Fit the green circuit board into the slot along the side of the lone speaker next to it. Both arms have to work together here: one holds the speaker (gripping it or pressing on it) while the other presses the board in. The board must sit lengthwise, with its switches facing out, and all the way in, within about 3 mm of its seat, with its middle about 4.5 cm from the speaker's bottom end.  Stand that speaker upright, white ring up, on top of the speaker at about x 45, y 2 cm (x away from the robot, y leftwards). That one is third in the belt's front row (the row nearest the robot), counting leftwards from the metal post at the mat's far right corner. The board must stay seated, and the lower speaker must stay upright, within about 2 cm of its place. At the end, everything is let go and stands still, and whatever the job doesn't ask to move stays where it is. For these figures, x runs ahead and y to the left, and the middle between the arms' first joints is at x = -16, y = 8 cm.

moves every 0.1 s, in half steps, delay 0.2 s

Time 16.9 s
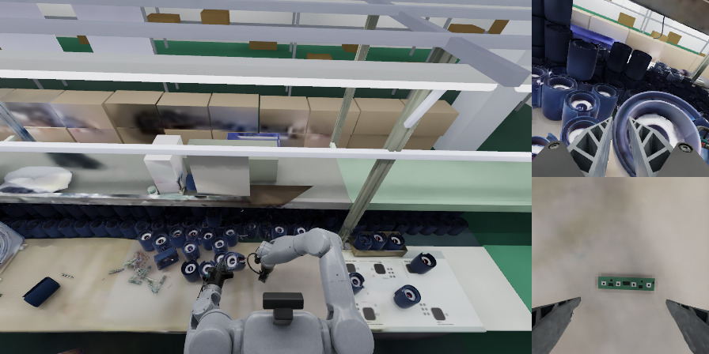C547 R512817365499600499542501591082e560693348 L459770363510534593595468502016e454747225

hold
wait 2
R500508502
R500516502
R500520502500502500500
R500518500
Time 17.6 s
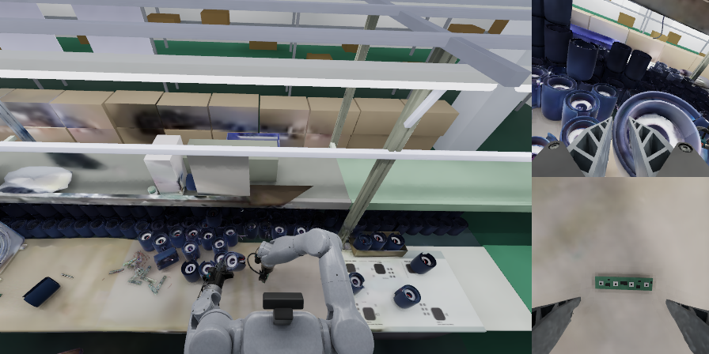C547 R512819366500600500542500591082e560695348 L459770363510534593595468502016e454747225

R500512500
R500512500
R500512500
R500512498
R498512498
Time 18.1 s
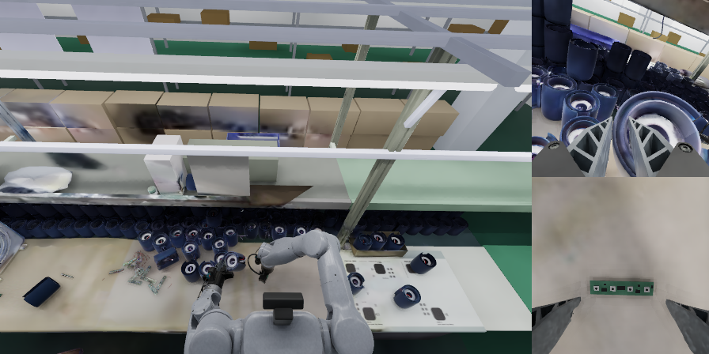C547 R512822366500600500543500590082e559697348 L459770363510534593595468502016e454747225

R498510500
R498510500
R500510500
R500510498
R500510498
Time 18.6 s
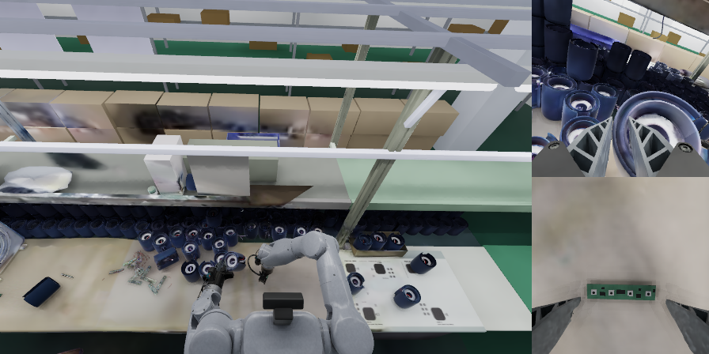C547 R512825366500600500543500590082e559700348 L459770363510534593595468502016e454747225

R498510498
R498510498
R498510500
R500510500
R500508500500502502500
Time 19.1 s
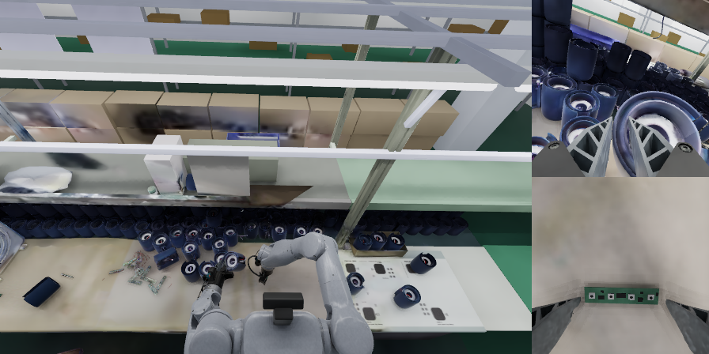C547 R512827366500600500543500590082e558701348 L459770363510534593595468502016e454747225

R500504498
Re494496499
Re492496499
hold
hold
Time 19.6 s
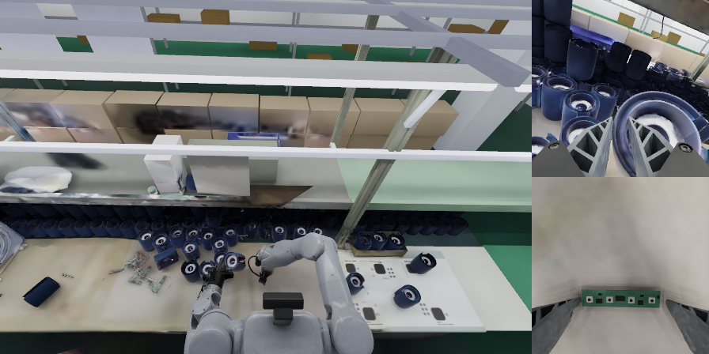C547 R513828366499600500544500590082e558702348 L459770363510534593595468502016e454747225

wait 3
R496500498
R494498495
R496500496500500498460
R498500498500500500460
R498500500500500500460
R498500500500500500460
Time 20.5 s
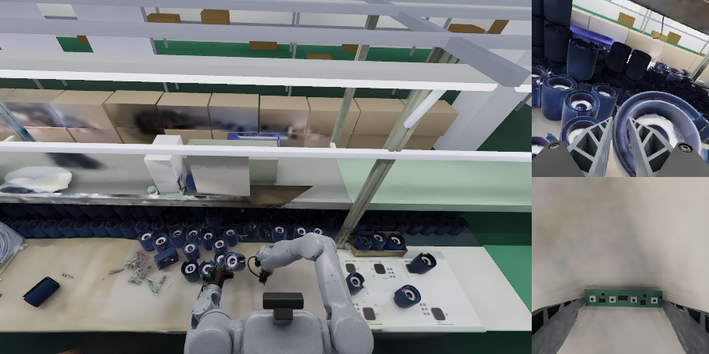C547 R512828365500600500543500590073e557701347 L459770363510534593595468502016e454747225

R500500500500500500460
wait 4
R498484502500502504490
R496466502497504508490
R494460501492510517490
R494464503489516527490
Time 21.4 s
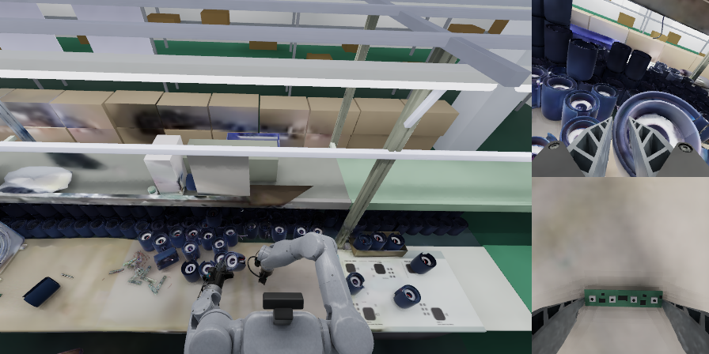C547 R511825365497600499544503590073e560700348 L459770363510534593595468502016e454747225

R498466504487518529490
R498464504487518529490
R492462503489518529490
R492462503489518529490
R488462503487518529490
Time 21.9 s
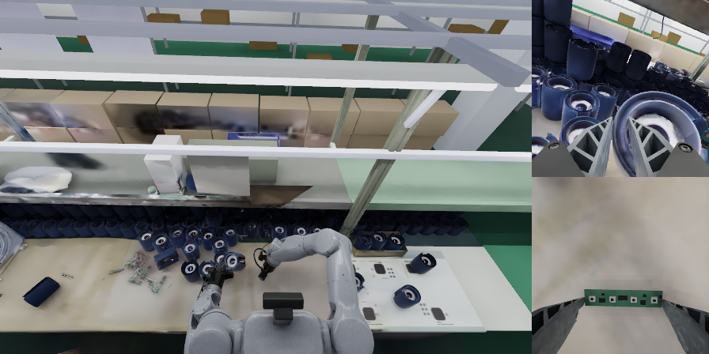C547 R508816365471595490553524581073e573696348 L459770363510534593595468502016e454747225

R488462503487518529490
R486462501487518529490
R486462499487518529490
R484462501487516529490
R482460500485516529490
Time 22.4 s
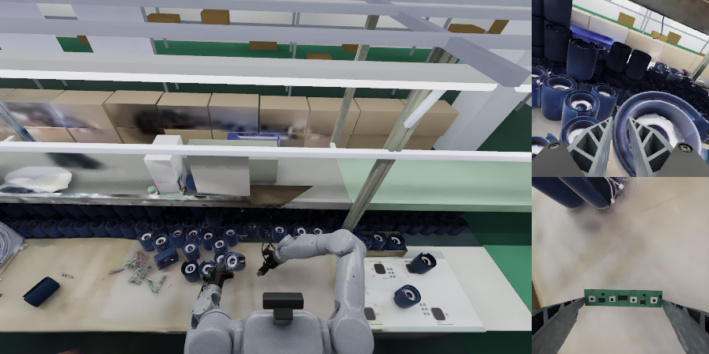C547 R503806365445583487555547569073e585696346 L459770363510534593595468502016e454747225

R482460500485518529490
R480460500487518529490
R480460498487518529490
R478458498487518529490
R478458498487516529490
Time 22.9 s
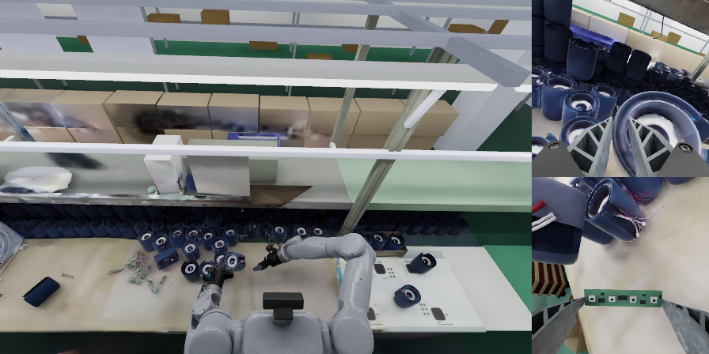C547 R497794365423563488548568554073e594700343 L459770363510534593595468502016e454747225

R478458498487516529490
R478458500485516529490
R476456498485516531490
R472450497490514525490
R470446495490512521490
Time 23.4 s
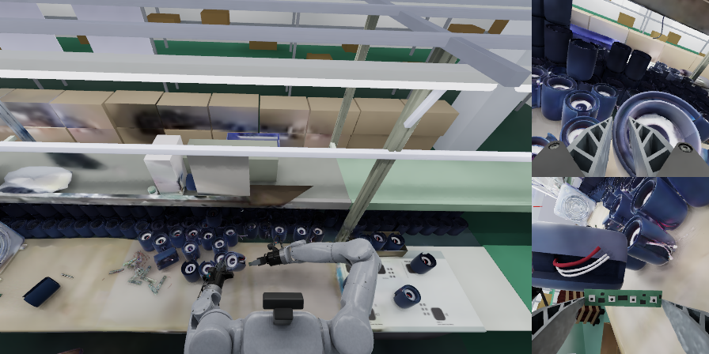C547 R490781366407537496533586538073e600705340 L459770363510534593595468502016e454747225

R480464498495506512490
R496490498
hold
hold
R494502499496502502490
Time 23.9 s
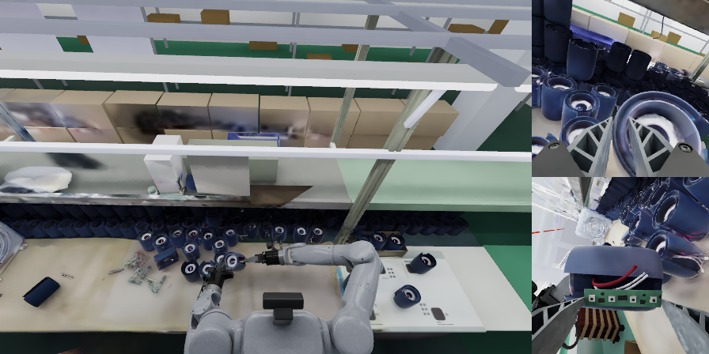C547 R487776365405531498528590534073e601706339 L459770363510534593595468502016e454747225

R490504501494502503490
R488506499494500501490
R490504499
R490502501
R490504501
R490506499
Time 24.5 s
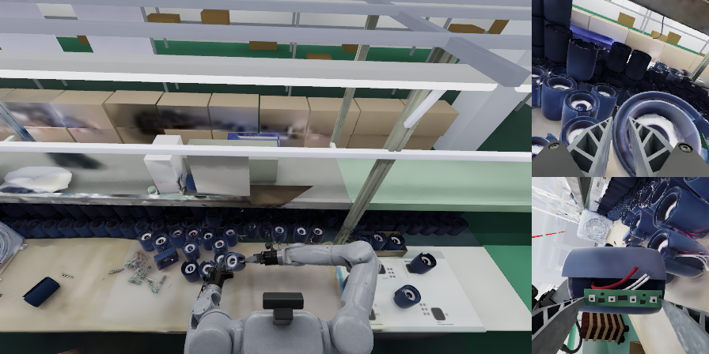C547 R485776365404529498527591531073e600708340 L459770363510534593595468502016e454747225

R490506499
R492504501
R492504501
R490504501
R490504501
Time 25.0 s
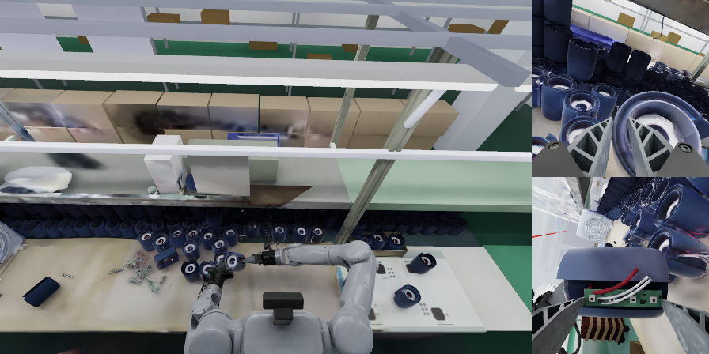C547 R482777365404529498527591531073e598709341 L459770363510534593595468502016e454747225

R490504501
R492506501
R492504501
R494504499
hold
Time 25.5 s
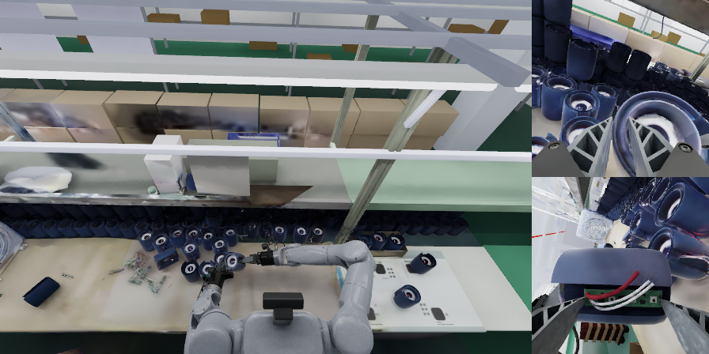C547 R480777365404529498527591531073e596709341 L459770363510534593595468502016e454747225

hold
hold
hold
R496502500
hold
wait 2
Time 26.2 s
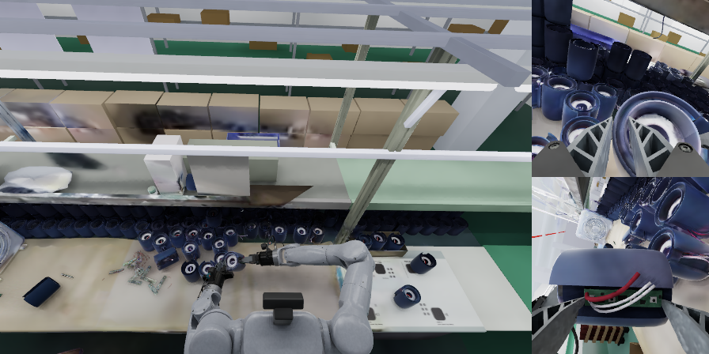C547 R480778365404529498527591531073e596710341 L459770363509534593595468502016e454747225

R494502499
R492502499
R496500500
R496498498
R496498498
R496498500
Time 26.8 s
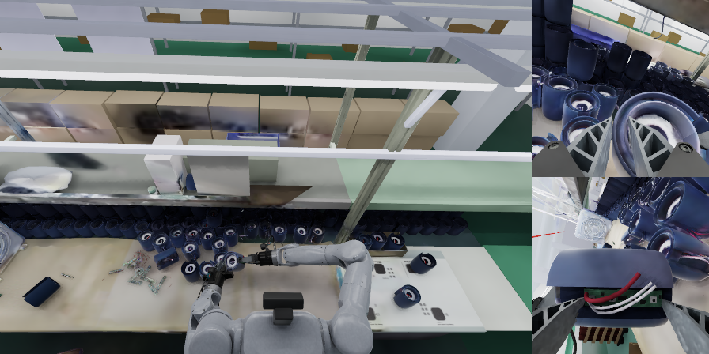C547 R479779365405530498528591531073e595710342 L459770363509534593595468502016e454747225

R500500500
hold
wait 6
R500500500500500500514
R502500500500500500511
R506498501500500500509
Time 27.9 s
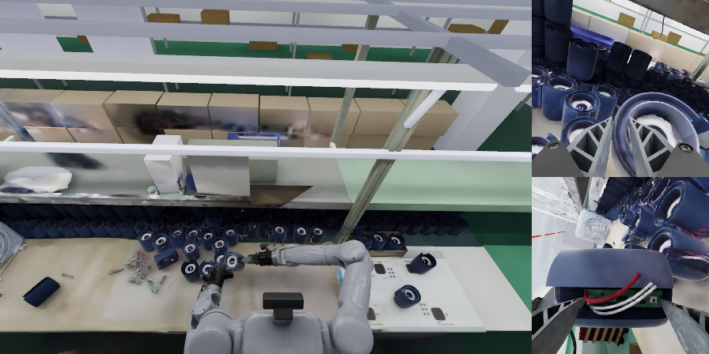C547 R479778365404529498527591531074e595710342 L459770363510534593595468502016e454747225

R508498501500500498507
R514496501500500498507
R518496502500500500507
R520496502500502500507 L494502499
R520498504500502498506 L490504499
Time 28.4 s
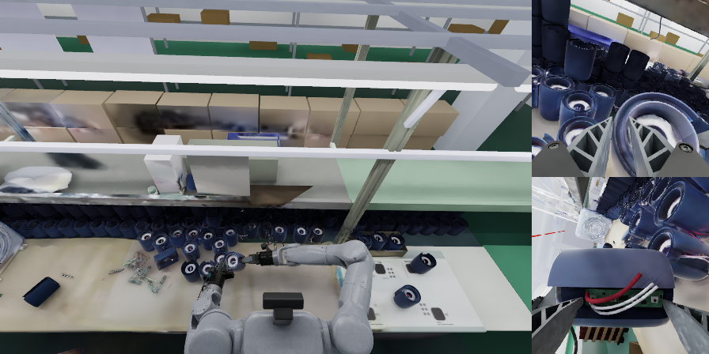C547 R481777365404529497527591531077e598708341 L460769364511534594594467501016e454747225

R536486505 L492504499
R550472503
R538478506
R515492507
hold
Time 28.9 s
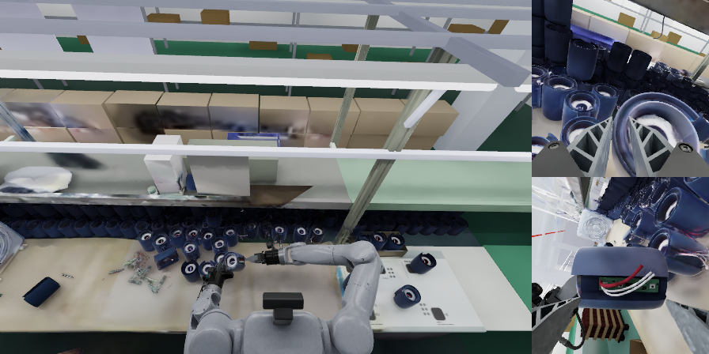C547 R488773366405530498528591531082e603705338 L459770363510534593595468502016e454747225

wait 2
R524486498
R545472496
R570452499509502495500
R587442498517504490500
R592432501521508488500
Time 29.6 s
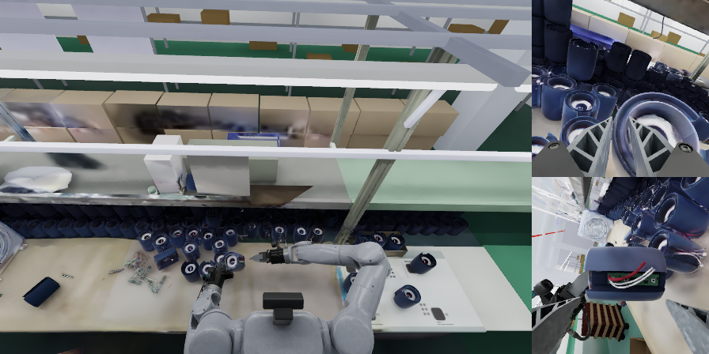C547 R496769364405532498529590533082e610700332 L459770363510534593595468502016e454747225

R592430501523508488500
R592428501523506488500
R592430503523506488500
R590428502523508490500
R590426500523508490500
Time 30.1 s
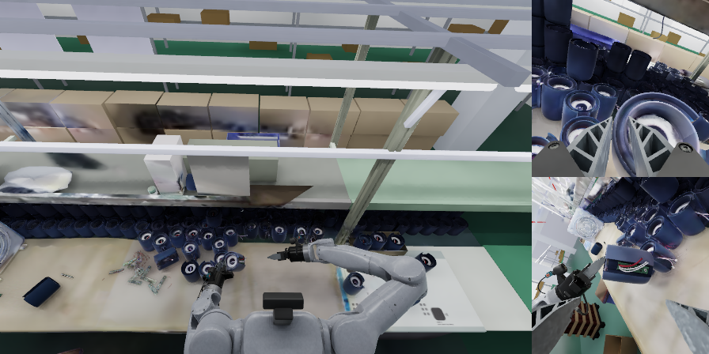C547 R521752362411544508542576549082e629692308 L459770363510534593595468502016e454747225

R590426500523508490500
R588424502523508490500
R588422502523508492500
R588422502523508492500
R586424502523508492500
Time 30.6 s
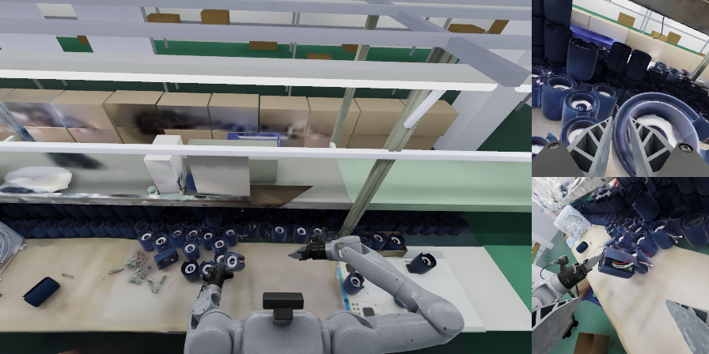C547 R541737360416552518551563559082e638698284 L459770363510534593595468502016e454747225

R586424500523506492500
R587424498523506492500
R591432498519508490500
R558468497509506493500
R528496499e499482484
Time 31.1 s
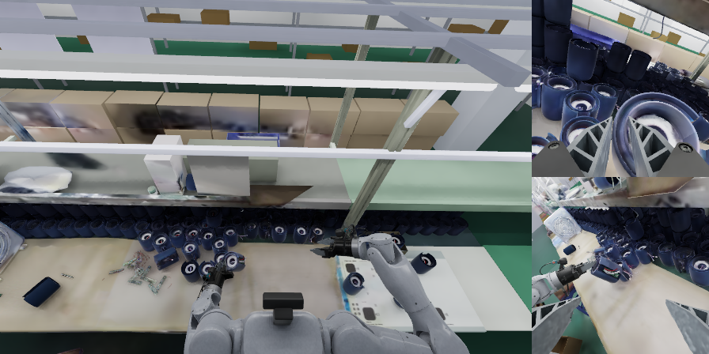C547 R562718359421553532558545568082e638707269 L459770363510534593595468502016e454747225

R508504499
R504502500
hold
hold
hold
